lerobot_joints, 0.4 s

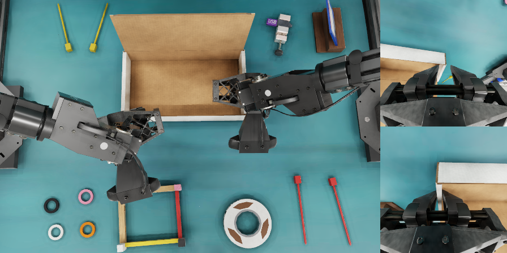R joints -1 15 30 -27 49 -72, 77 -118 26, 34 0 -94, 1 100 0, 8. L joints -14 11 22 19 71 55, -10 138 81, 36 12 -93, -24 97 4, 29. Camera -166 4 766, 21 0 -98, -2 -100 0
{"right_j1.pos": -1.5, "right_j2.pos": 14.7, "right_j3.pos": 29.9, "right_j4.pos": -27.0, "right_j5.pos": 48.6, "right_j6.pos": -71.9, "right_grip.pos": 13, "left_j1.pos": -13.8, "left_j2.pos": 10.5, "left_j3.pos": 21.9, "left_j4.pos": 19.5, "left_j5.pos": 71.1, "left_j6.pos": 54.7, "left_grip.pos": 46}

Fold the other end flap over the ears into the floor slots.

{"right_j1.pos": -11.5, "right_j2.pos": 15.3, "right_j3.pos": 28.7, "right_j4.pos": -28.4, "right_j5.pos": 45.2, "right_j6.pos": -80.8, "right_grip.pos": 0, "left_j1.pos": -14.8, "left_j2.pos": 14.5, "left_j3.pos": 17.0, "left_j4.pos": 15.4, "left_j5.pos": 74.5, "left_j6.pos": 43.6, "left_grip.pos": 47}
